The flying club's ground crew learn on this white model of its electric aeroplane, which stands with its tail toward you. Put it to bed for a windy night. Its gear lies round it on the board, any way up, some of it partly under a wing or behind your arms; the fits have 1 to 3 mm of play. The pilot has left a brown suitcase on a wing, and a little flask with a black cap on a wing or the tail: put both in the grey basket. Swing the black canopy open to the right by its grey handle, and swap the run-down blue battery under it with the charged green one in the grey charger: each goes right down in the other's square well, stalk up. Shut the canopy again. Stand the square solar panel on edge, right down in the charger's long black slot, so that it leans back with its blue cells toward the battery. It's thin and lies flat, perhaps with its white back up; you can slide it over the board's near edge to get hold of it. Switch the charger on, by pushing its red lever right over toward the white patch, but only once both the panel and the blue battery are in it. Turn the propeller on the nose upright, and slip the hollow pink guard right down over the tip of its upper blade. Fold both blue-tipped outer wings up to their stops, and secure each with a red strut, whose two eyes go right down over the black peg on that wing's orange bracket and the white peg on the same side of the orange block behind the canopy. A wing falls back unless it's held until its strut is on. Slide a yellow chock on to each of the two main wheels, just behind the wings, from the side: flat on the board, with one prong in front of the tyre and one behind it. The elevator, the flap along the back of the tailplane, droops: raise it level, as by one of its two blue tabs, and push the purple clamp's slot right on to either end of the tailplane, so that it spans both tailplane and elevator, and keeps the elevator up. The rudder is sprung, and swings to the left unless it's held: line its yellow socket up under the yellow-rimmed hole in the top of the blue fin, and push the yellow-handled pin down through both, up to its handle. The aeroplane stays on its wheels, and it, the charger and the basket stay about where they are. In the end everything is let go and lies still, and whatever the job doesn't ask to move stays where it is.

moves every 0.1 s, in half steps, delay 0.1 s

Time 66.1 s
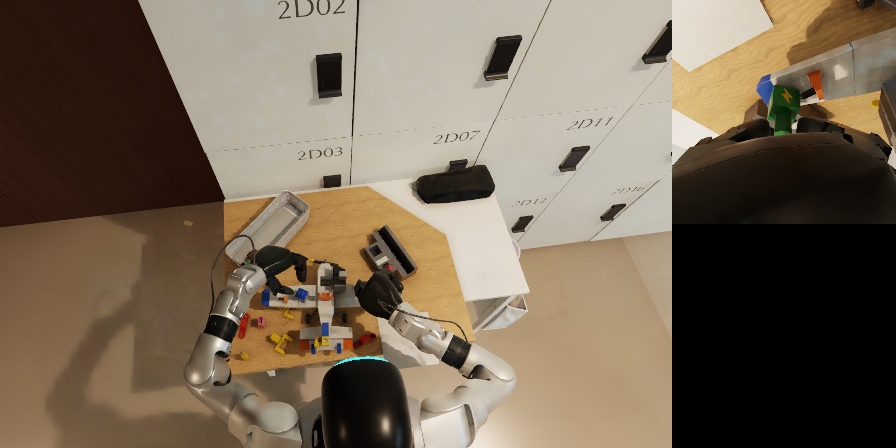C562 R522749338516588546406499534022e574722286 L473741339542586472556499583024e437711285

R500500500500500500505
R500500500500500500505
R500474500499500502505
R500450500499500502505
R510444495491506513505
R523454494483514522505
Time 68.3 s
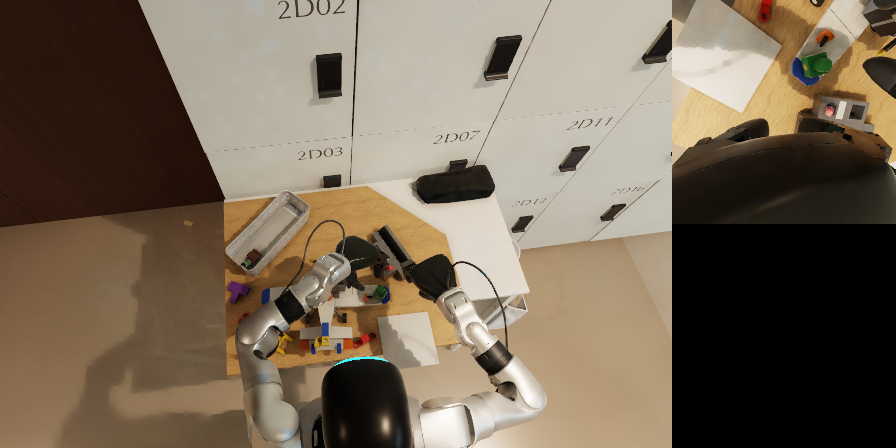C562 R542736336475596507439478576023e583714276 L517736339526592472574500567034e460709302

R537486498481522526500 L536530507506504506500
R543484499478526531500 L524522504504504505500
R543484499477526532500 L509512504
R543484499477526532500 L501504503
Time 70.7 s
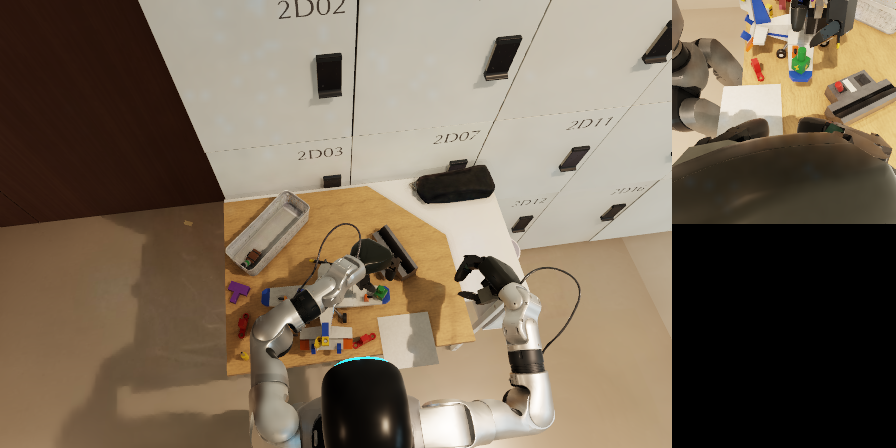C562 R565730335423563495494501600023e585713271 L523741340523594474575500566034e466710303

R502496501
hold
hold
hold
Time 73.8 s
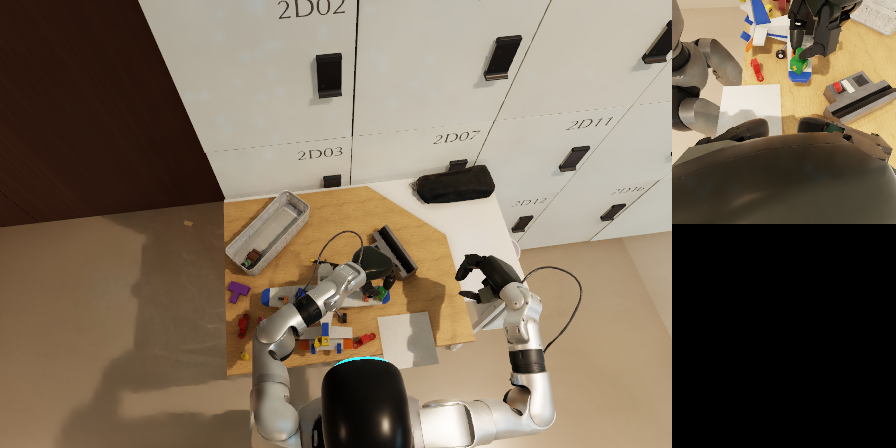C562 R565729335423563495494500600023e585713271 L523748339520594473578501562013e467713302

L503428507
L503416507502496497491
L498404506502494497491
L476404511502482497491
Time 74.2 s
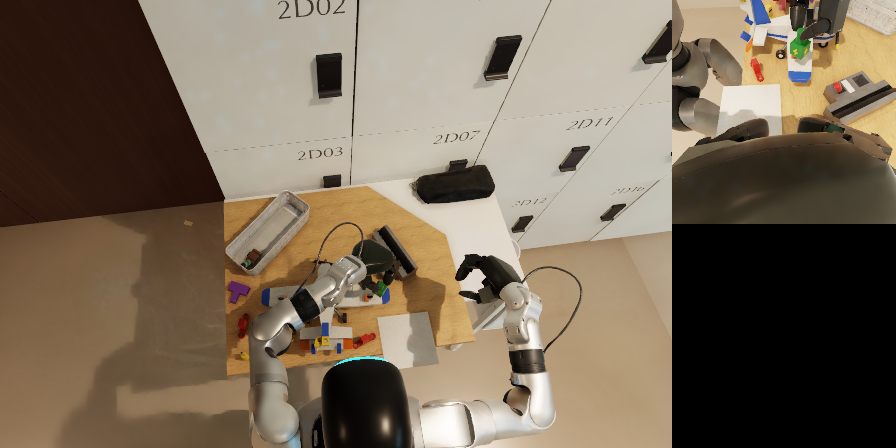C562 R565729335423563495494500600023e585713271 L522738339519594473578502563013e465709303

L454408516502470494491
L438436519502458494491
L433460519503456495491
L431478517505454496491
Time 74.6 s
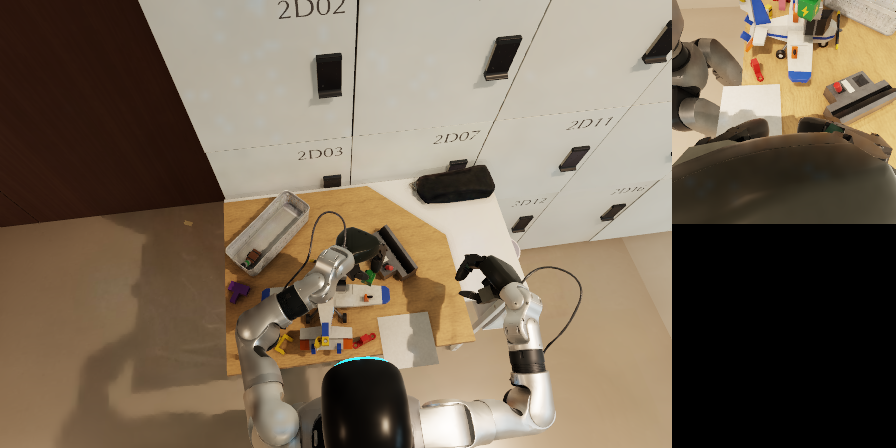C562 R565729335423563495494500600023e585713271 L514726341524594476565502576013e459703303

L428484520505454496491
L426484521507452497491
L425484523507452497491
L430506524507454497491
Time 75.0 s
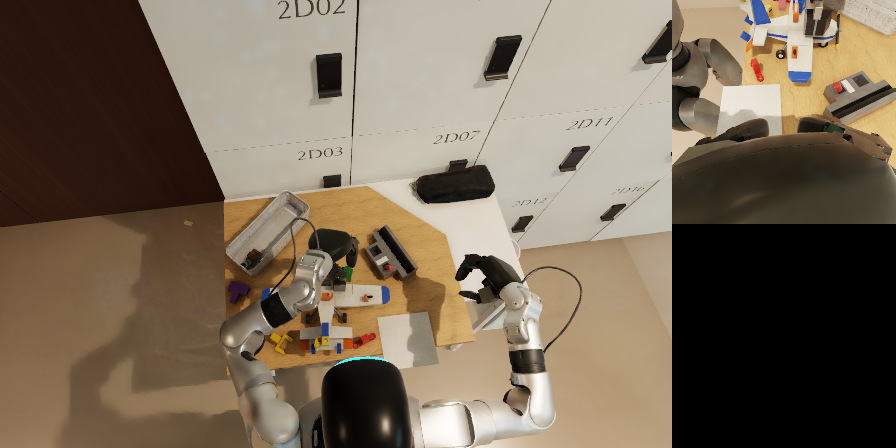C562 R565729335423563495494500600023e585713271 L501726343530594483543503590013e452704300

L435526522507458497491
L454524520508470498491
L470524516510482499491
L484528514510490499491
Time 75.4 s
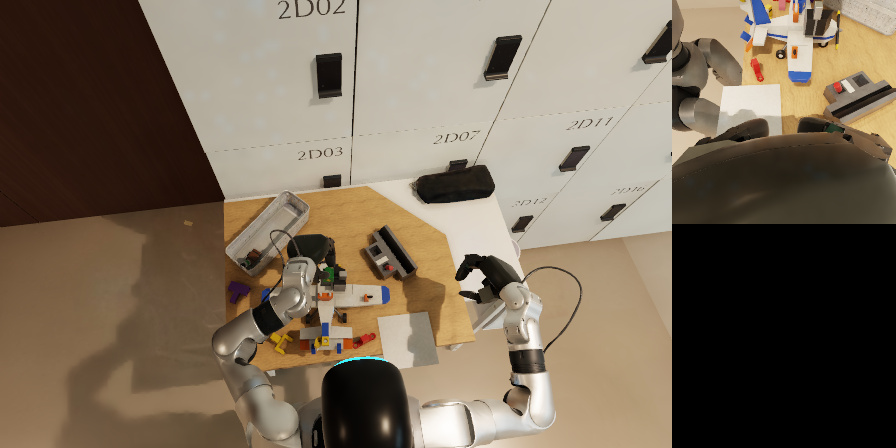C562 R565729335423563495494500600023e585713271 L492732345533594489523503597013e449708297

L490530512507494500491
L495524511507496500491
L494518513507496500491
L495514511507498500491
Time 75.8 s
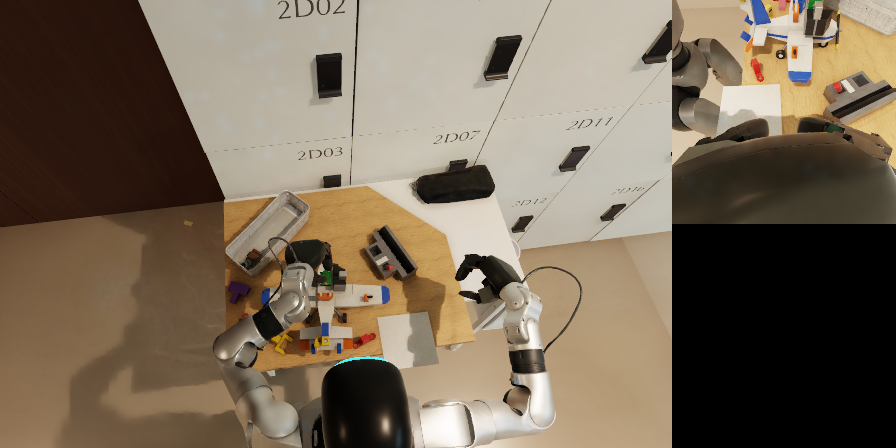C562 R565729335423563495494500600023e585713271 L490739345534594491520503598013e448712296

L496508509507498500491
L496506509506498502491
L496506509506498502491
L498508511506498502491
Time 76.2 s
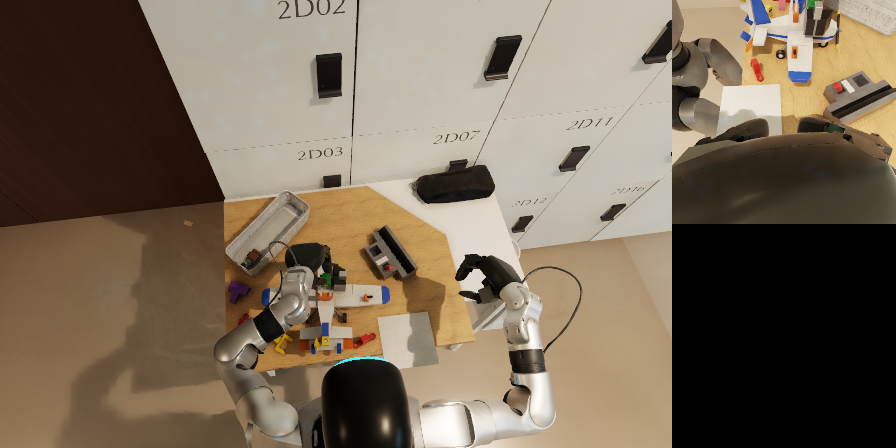C562 R565729335423563495494500600023e585713271 L490742345534594491519502598013e449714295

L496508509507498500491
L499502509507498500491
L496494509
L498490511
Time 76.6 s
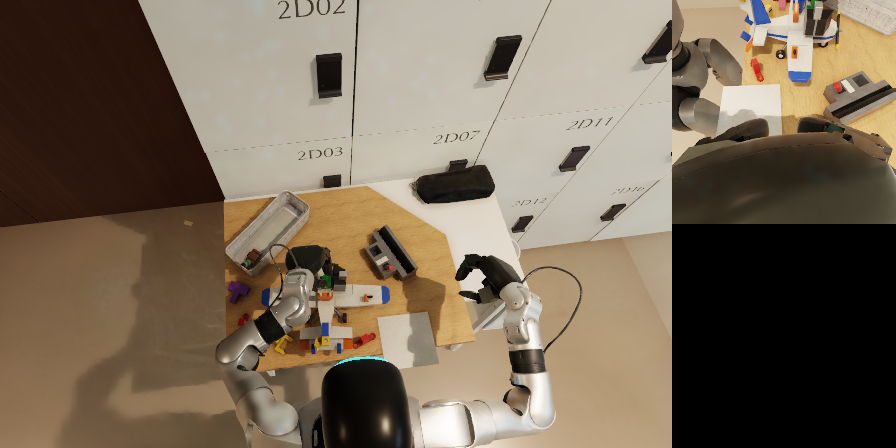C562 R565729335423563495494500600023e585713271 L490745345534594492519502598013e449715294

L496490509
L496490509
L496490509
L497490508
L498492506
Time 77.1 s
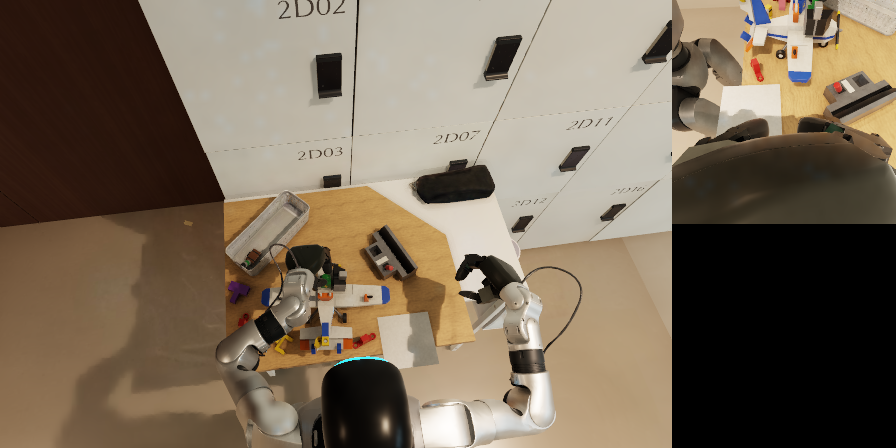C562 R565729335423563495494500600023e585713271 L490745345534594493519501598013e449716294

L499494504
L498496503
hold
hold
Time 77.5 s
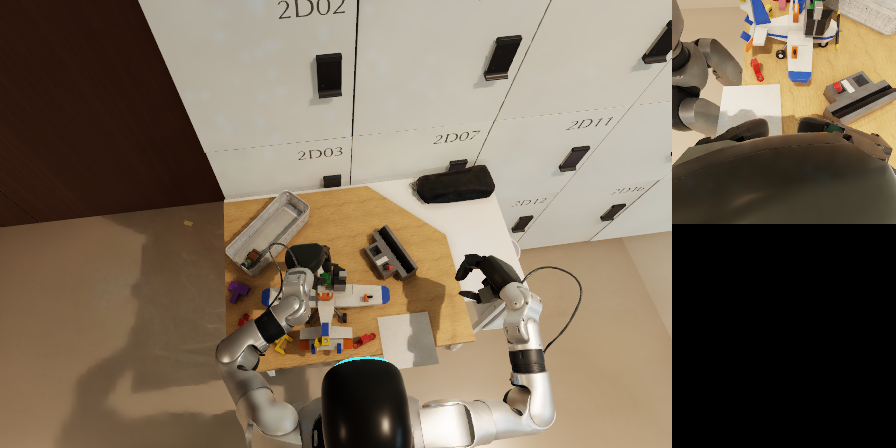C562 R565729335423563495494500600023e585713271 L490744346534594494518499598013e449715294

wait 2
L500502500
L500504500497502501491
L500510500
L501516498
L501516498
L504520498
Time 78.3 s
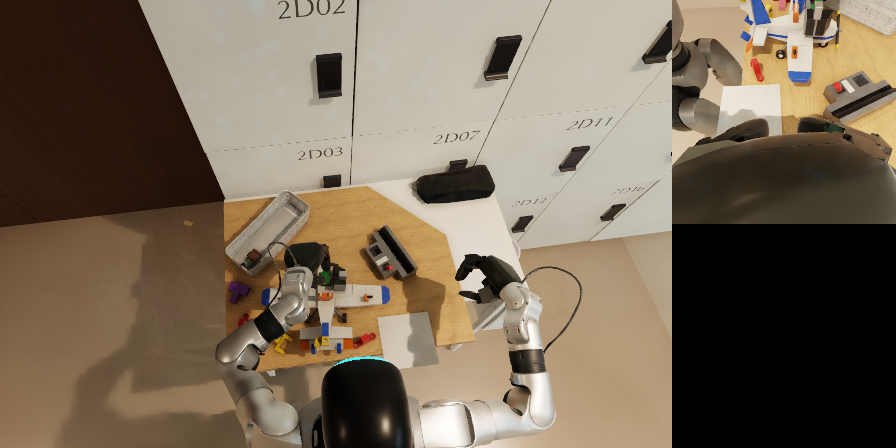C562 R565729335423563495494500600023e585713271 L489744347533594495519499598013e449715294

L504522498
L504522498
L502524497
L499524497
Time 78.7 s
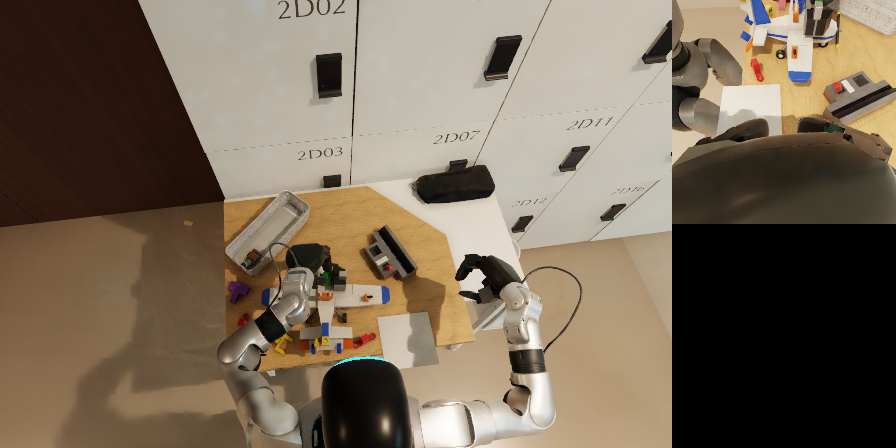C562 R565729335423563495494500600023e585713271 L490747347534594494520500598013e450716294

L499522497
L499522497
L499522497
L499520497
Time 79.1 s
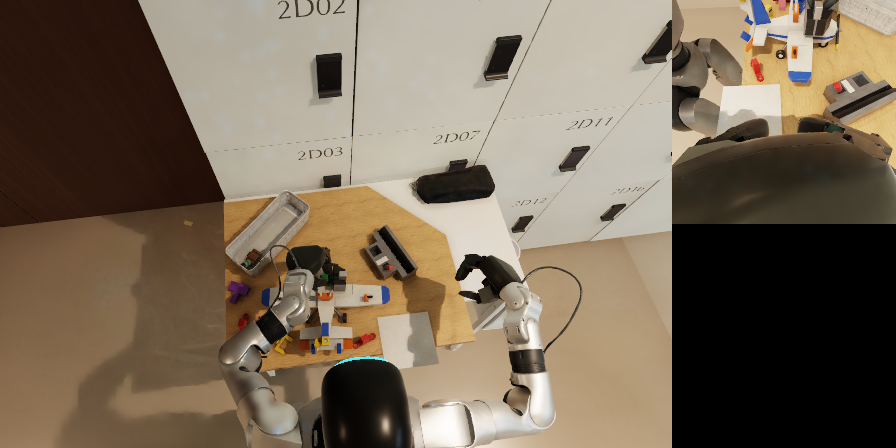C562 R565729335423563495494500600023e585713271 L490749347534594494520500598013e450718294

L499516497
L499512497
L499510497
L499508497
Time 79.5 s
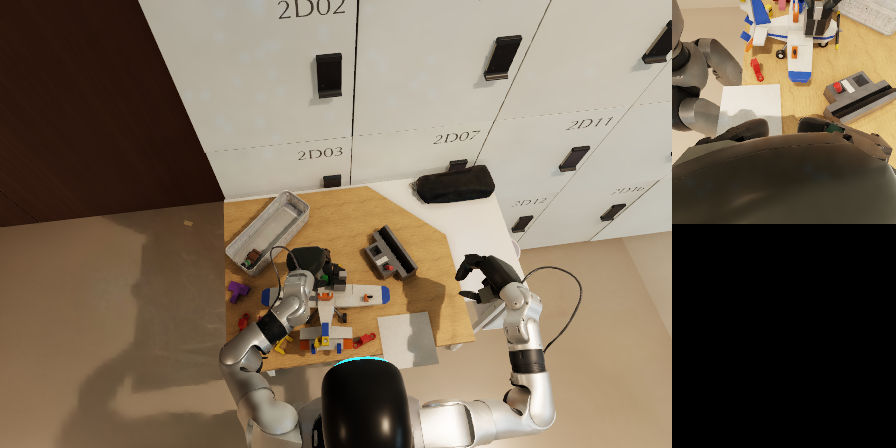C562 R565729335423563495494500600023e585713271 L490751347534594493520500598013e450718293

L499508497
L499506497
L499504497
L501504498
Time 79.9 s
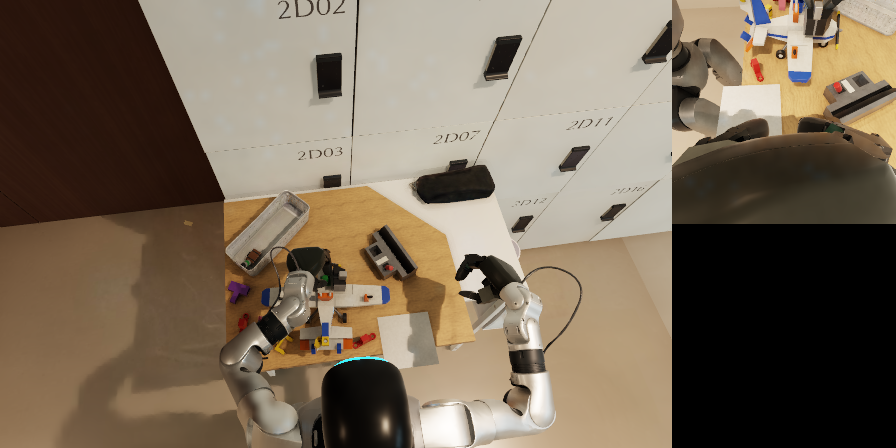C562 R565729335423563495494500600023e585713271 L490751347534594494520500598013e450719293

L501504498500500500521
L501504498500500500521
L501502498500500500516
L504500498498502499510
L503498499500502500508
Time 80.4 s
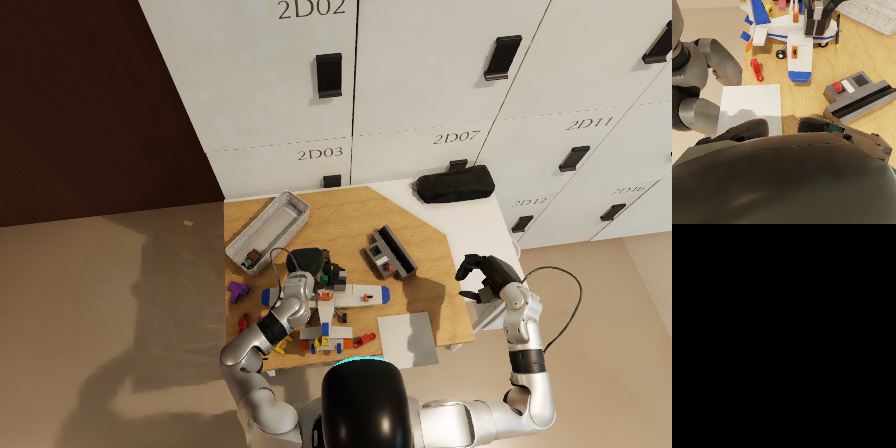C562 R565729335423563495494500600023e585713271 L489752347533594494519500598021e450719293

L503498499500502500506
L503498499500500500505
L502498501500500500505
R478502497507492493514 L496474502500500500505
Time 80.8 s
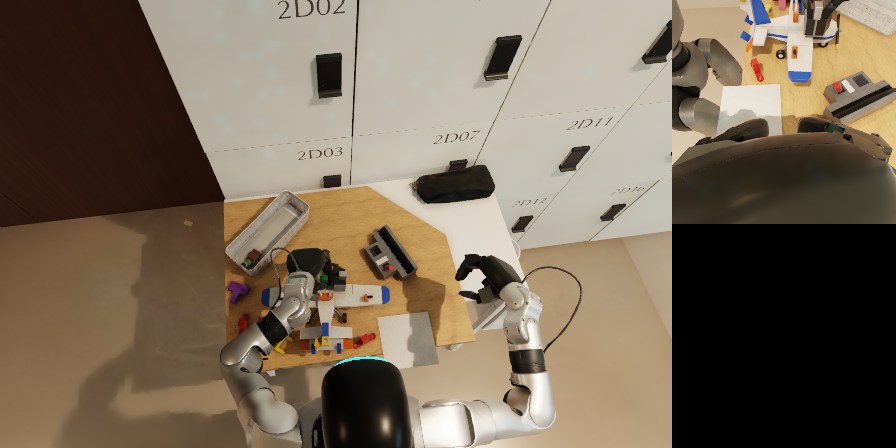C562 R565729335423563495494500600024e585713271 L490752347533594493519500598023e450718293

R456504495515482484514 L492448502500502500505
R436508492522474476512 L471442493500498493500
R432514491524474475509 L454450482498494484500
R439514491521476478507 L438462471500490478500
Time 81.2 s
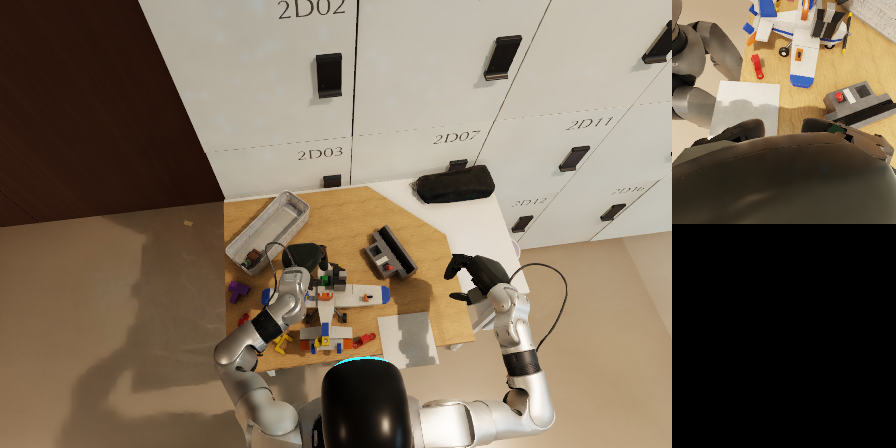C562 R558729335429571494483492598031e585713270 L486745346534594494519500598024e447715292

R448514492518480480506 L435468467499490476500
R454510494516482482506 L434470466500490474500
R467506495512488489505 L460474481501494479500
R467508495511488490505 L457472482503492481500
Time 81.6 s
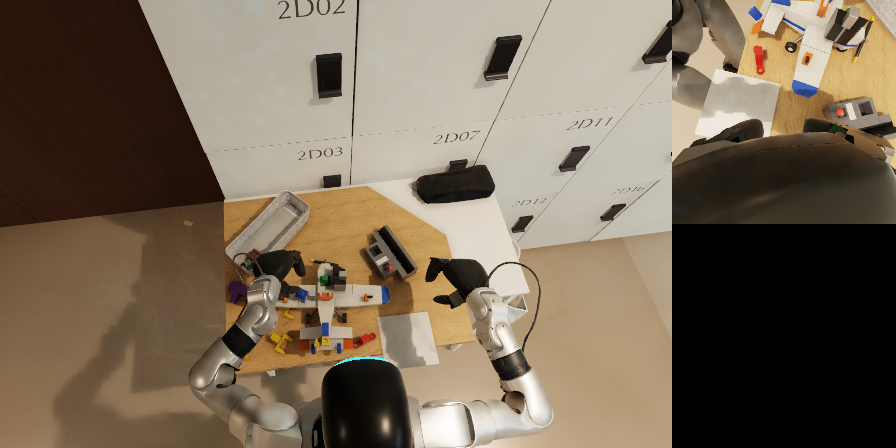C562 R549731333439579494470484594033e585714271 L474741341545589494512500599024e437715283

R464508496512486489505 L449474476501492479500
R457508496514482485505 L427472469501488477500
R469508496512488489505 L453472481503492481500
R467508495512488489505 L451470480504492479500
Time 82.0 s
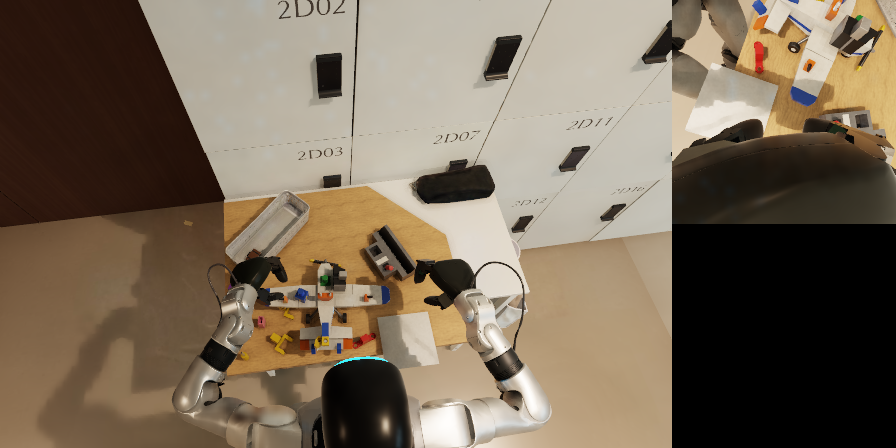C562 R543731333446584495461480590033e584714272 L464738336555583497506500600024e432714274

R463508495513486487505 L441474476501490477500
R456508495514482485500 L423472469499486476500
R467508495509488489500 L447472482503490481500
R463510495512486489500 L445470481505492482500
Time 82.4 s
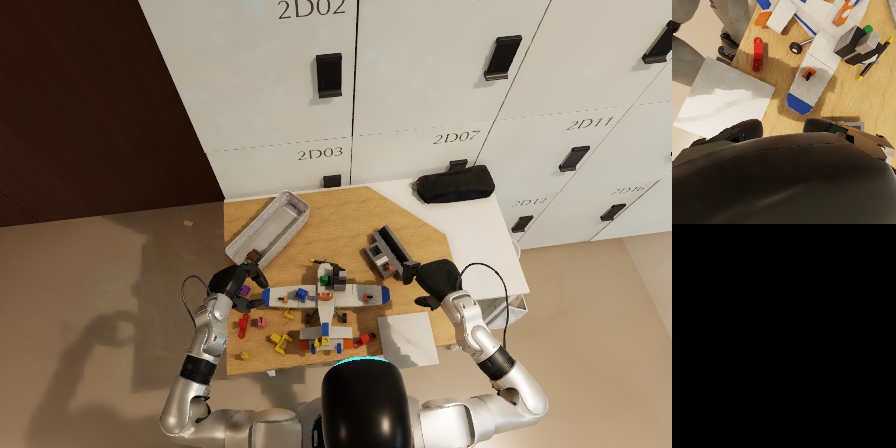C562 R538732332453588497451476584034e583715275 L454736331565576500500501600024e429712265

R457510493517484485500 L439472477503490478500
R454508494517482485500 L434474474501488479500
R448510492519480481500 L442470479503490481500
R439512491521476478500 L447472480504492483500
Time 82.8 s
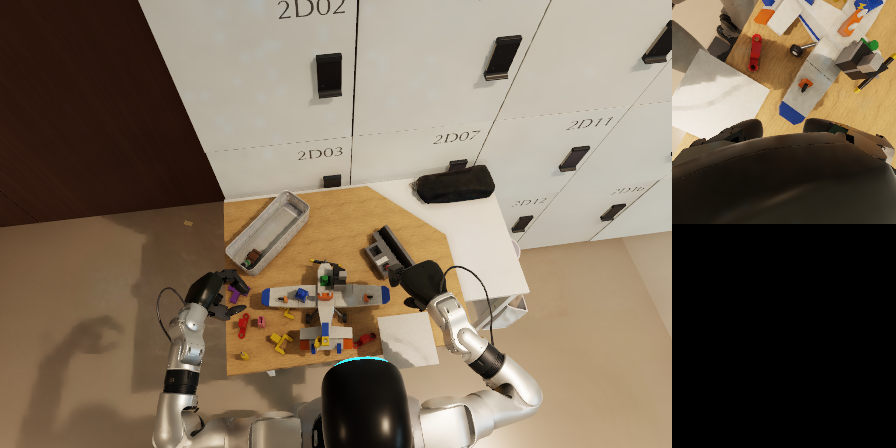C562 R531733331460592502442474577034e581716278 L445733327573569503494501600024e428710260

R431514489524472475500 L461480487502494489500
R431516489525472473500 L478486493502496494500
R432516487525472473500 L492492497e501504498
R430516486525472473500 L494494498
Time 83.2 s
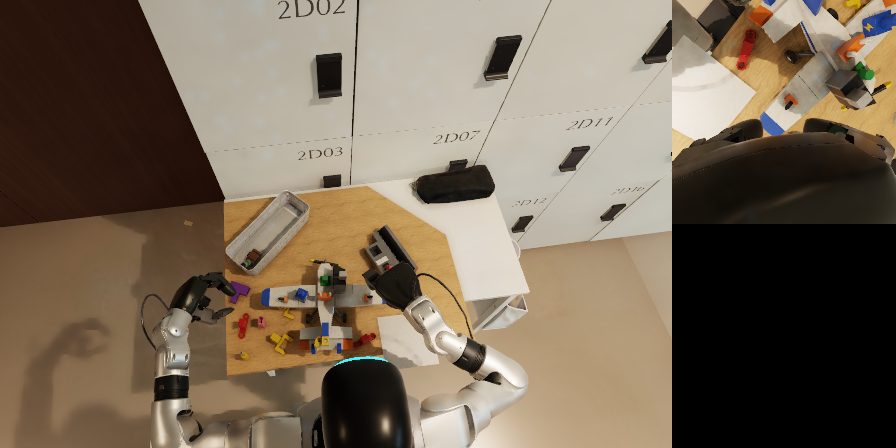C562 R520735330473596510426473562034e577718285 L440730325577564505492501600024e428709257

R430514486525472473500 L494496498
R431514489525472473500 L494496498
R433516490525472473500 L496498499
R433516490525472473500
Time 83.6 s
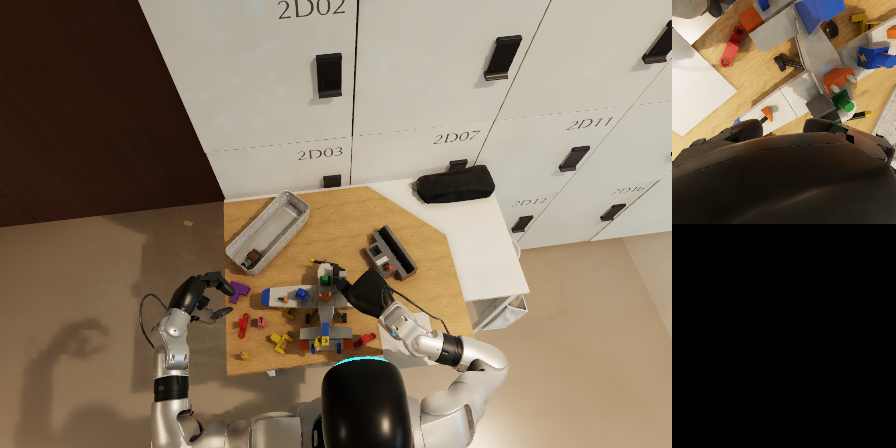C562 R508736328485597521414477545034e569721292 L439730325577564506492501600024e428710257

R431514489526472471500
R433512490526472474500
R455510492519480481500
R462510492515484484500
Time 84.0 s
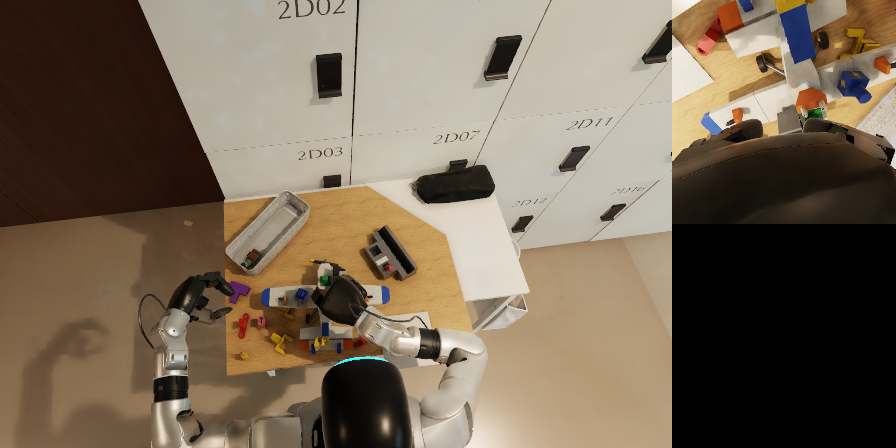C562 R497738327495594533405486528034e561722298 L439730325577564506491501600024e428710257

R461506491514484485500
R456504491515482488500
R467504493512486489500
R471502493510488492500
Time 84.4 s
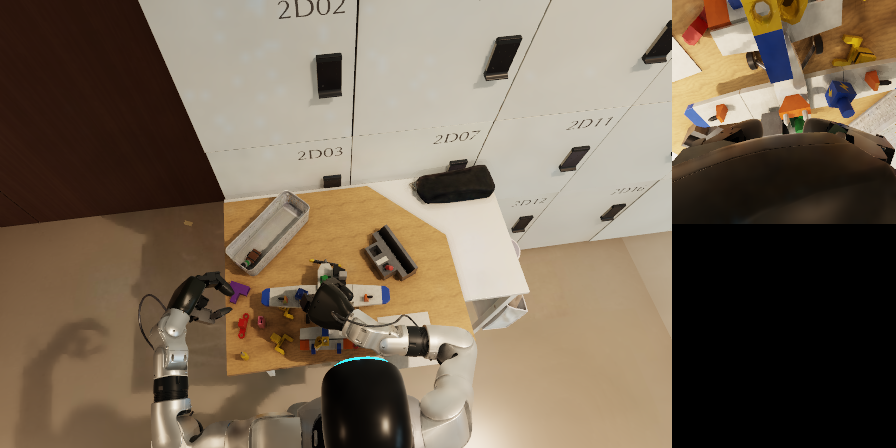C562 R492740327500591540402492519034e556722300 L439730325577564506491501600024e428710257

R471500493509490494500
R474500493509490494500
R476500494509490494500
R476500494509490494500
